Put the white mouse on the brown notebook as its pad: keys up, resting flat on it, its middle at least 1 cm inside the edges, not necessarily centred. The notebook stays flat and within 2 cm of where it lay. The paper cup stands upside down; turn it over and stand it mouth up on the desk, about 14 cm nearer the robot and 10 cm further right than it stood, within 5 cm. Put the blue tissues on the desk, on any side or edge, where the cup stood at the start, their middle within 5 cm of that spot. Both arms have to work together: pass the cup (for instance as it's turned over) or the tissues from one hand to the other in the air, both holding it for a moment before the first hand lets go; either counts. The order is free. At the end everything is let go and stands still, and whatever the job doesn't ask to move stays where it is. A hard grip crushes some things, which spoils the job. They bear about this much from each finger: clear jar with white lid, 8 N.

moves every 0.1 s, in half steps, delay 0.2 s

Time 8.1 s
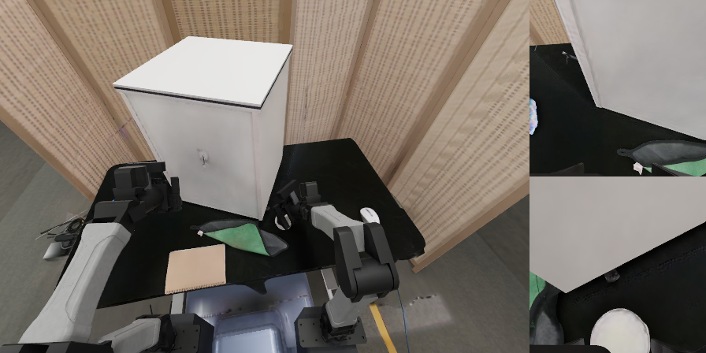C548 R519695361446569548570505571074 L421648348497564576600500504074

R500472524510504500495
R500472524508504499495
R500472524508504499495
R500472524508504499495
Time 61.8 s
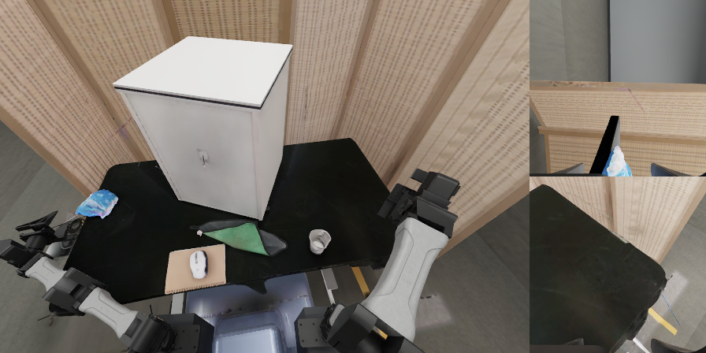C548 R599645326544572554577501436075 L284699366474511596499401511073

L499518492499500492500
L499520492499500492500
L499518494499500492500
L499518494499500492500
L499520492499500492500
L499520492499500492500
L499526492498500490500
L501532492498500490500
L508532501498502490500
L515532510498504490500
L526532526498506490500
L540532543498510490500
L550530554498512490500
L556528559498514490500
L551524552497512491500
L544520543499510492500
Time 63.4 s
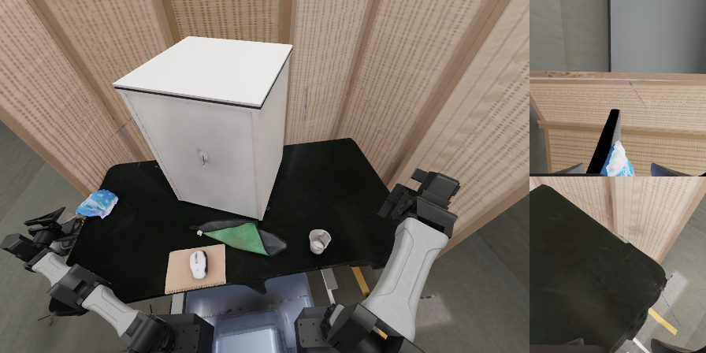C548 R599645326544572554577501436075 L290700372479511597498401511073

L534518531499508492500
L525518522499506494500
L515516510499504494500
L508516503499502494500
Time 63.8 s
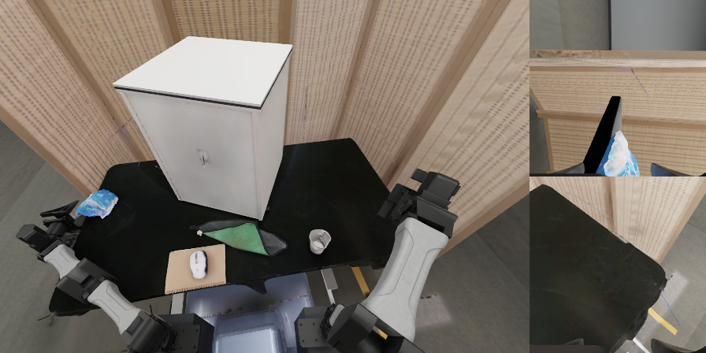C548 R599645326544572554577501436075 L297701380485512598498401511073

L502516498499500494500
L502516498499500494500
L502516498499500494500
L502514498499500494500
L502514498499500494500
L502512498499500494500
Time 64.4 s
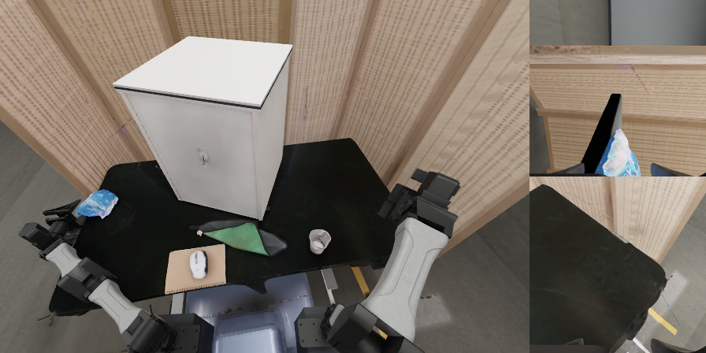C548 R599645326544572554577501436075 L298701382486512598498401512073

L502510498499502494500
L502510498499502494500
L502512498499502494500
L502504498499502494500
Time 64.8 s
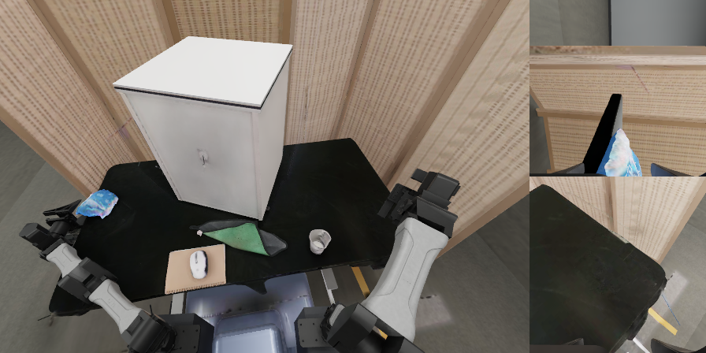C548 R599645326544572554577501436075 L298702382485512598498401512073

L502500498499502494500
L502496498
L502496498
L502496498
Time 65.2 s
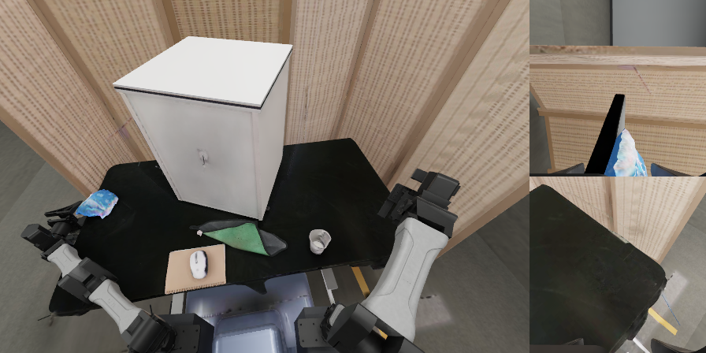C548 R599645326544572554577501436075 L298703381485512598498401512073

L502496498
L502496498
L502496498
L502496498
L502496498
L500478500502502498500
L496462499504502501500
L496464499
L498460500
L496448499503500507492
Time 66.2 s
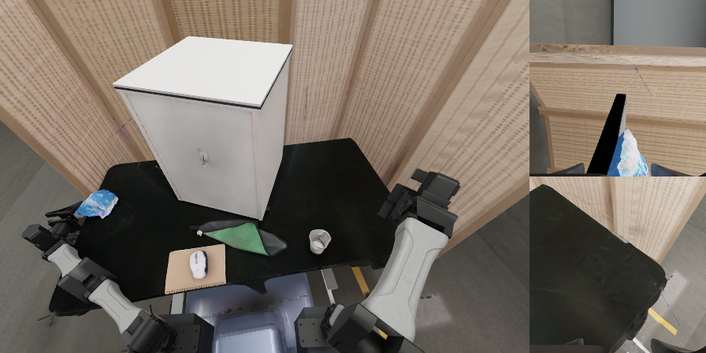C548 R599645326544572554577501436075 L298705381486513598496401513073

L494444501505500509492
L494446501508502511483
L496444501508502511483
L496442501509502509483
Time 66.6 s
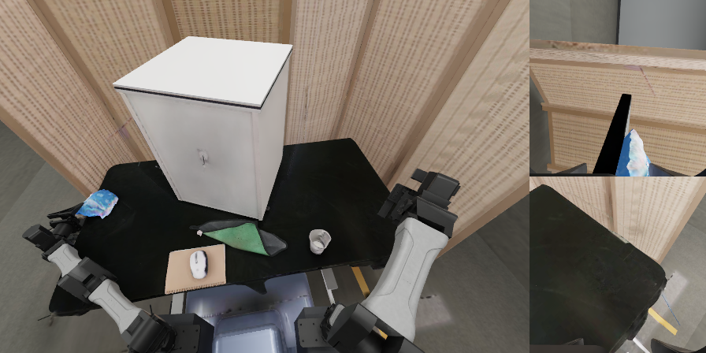C548 R599645326544572554577501436075 L298706381486516598493401515065

L502454502505504505483
L502470500504504503483
L500472500501502504483
L500474500501502504483
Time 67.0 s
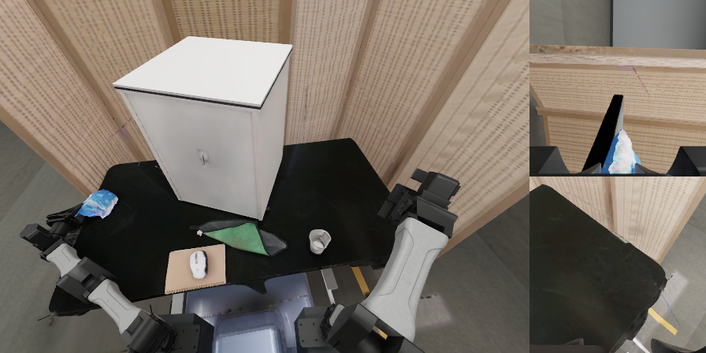C548 R599645326544572554577501436075 L298702381485512598496401512034

L500472500501502504483
L500472500503502505483
L498472500503502505492
L498472500503502505492
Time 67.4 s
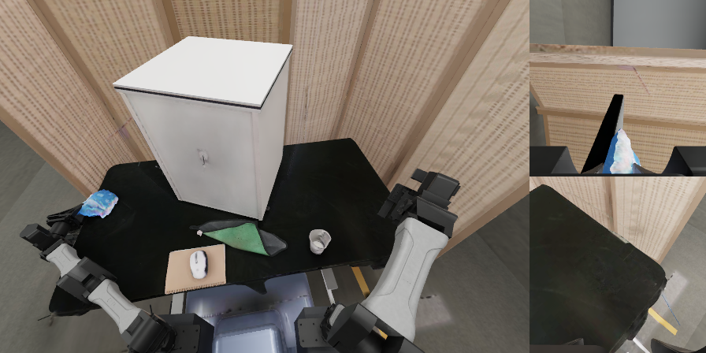C548 R599645326544572554577501436075 L298702381485512598495401512029

L500478500501502504492
L500484500
L500484500
L500484500
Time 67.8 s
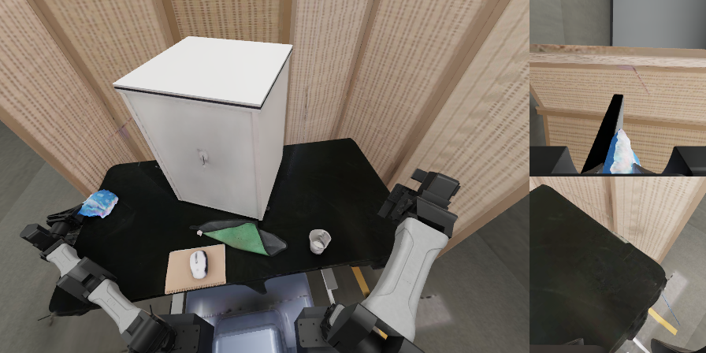C548 R599645326544572554577501436075 L298702381485512598496401512029

L500484500
L500484500
L500484500
L500484500
L500486500
L500486500
L500486500
L500486500
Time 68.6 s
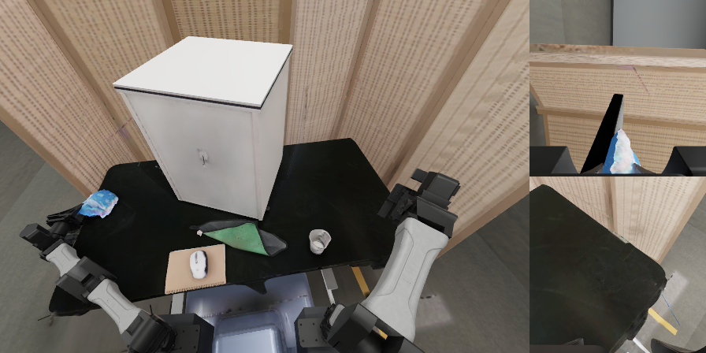C548 R599645326544572554577501436075 L298702381486512598496401512029

L500486500
L500486500
L500486500
L500486500
L500486500
L500486500
L500486500
L500486500
L500486500
L498470500
L498454502503500507490
L495428503506500511490
L493402503510500516490
L491376505513500520490
L491352505514500524490
L499342508514502524490
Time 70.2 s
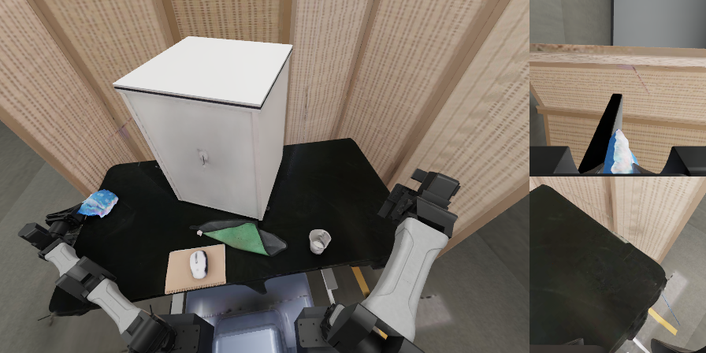C548 R599645326544572554577501436075 L298700381486512598496401512028

L506352511515502523490
L521384521511506518490
L533414533510508514490
L541436539507508509490
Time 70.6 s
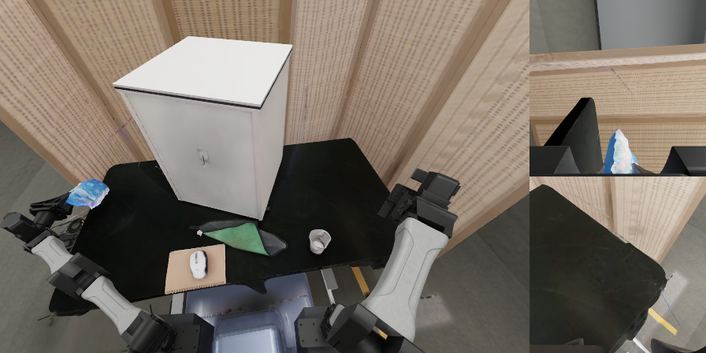C548 R599645326544572554577501436075 L297680382485505599507400506027

L541450537505508507490
L527458524505506507490
L513458510505502507490
L502460500505500507490
